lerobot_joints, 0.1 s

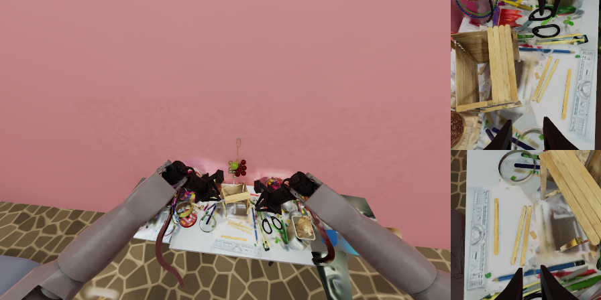R joints -23 -42 38 106 -4 -45 63, 504 -75 147, 4 62 -79, 98 -18 -10, 15. L joints 26 43 -35 -107 4 38 68, 523 91 199, 6 -66 -75, -100 -7 -1, 26. Torso joints -485. Base. Camera 157 58 755, 76 0 -65, 1 -100 0
{"right_j1.pos": -23.2, "right_j2.pos": -41.5, "right_j3.pos": 38.3, "right_j4.pos": 105.8, "right_j5.pos": -4.5, "right_j6.pos": -45.0, "right_j7.pos": 63.3, "right_grip.pos": 16, "left_j1.pos": 25.6, "left_j2.pos": 43.1, "left_j3.pos": -35.0, "left_j4.pos": -106.8, "left_j5.pos": 3.6, "left_j6.pos": 37.5, "left_j7.pos": 68.3, "left_grip.pos": 28, "t1.pos": -485.0, "forward.pos": 0.0, "left.pos": 0.0, "turn_left.pos": 0.0}

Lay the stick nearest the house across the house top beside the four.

{"right_j1.pos": -21.3, "right_j2.pos": -40.7, "right_j3.pos": 37.4, "right_j4.pos": 106.0, "right_j5.pos": -4.5, "right_j6.pos": -47.5, "right_j7.pos": 60.1, "right_grip.pos": 17, "left_j1.pos": 24.3, "left_j2.pos": 43.0, "left_j3.pos": -34.1, "left_j4.pos": -107.5, "left_j5.pos": 4.0, "left_j6.pos": 38.3, "left_j7.pos": 66.8, "left_grip.pos": 29, "t1.pos": -485.0, "forward.pos": -0.1, "left.pos": 0.0, "turn_left.pos": 0.0}
